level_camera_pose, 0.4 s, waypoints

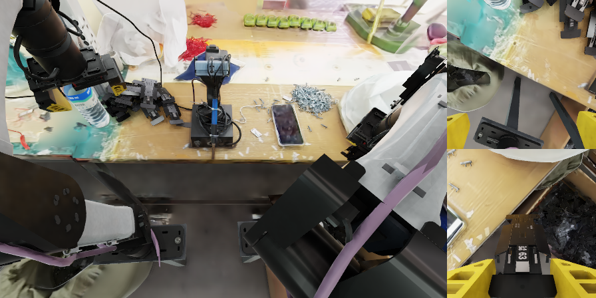R 323 376 237, 23 93 28, 71 3 -70, 43. L -250 306 301, -11 98 18, 88 0 48, 83. Camera 1272, 3 85 52, 100 -3 0
R581594309523593528571503430043 L438576325489598518588500548083

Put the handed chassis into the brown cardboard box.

R600618294524597507538497407000 L437577326488597521588501547084
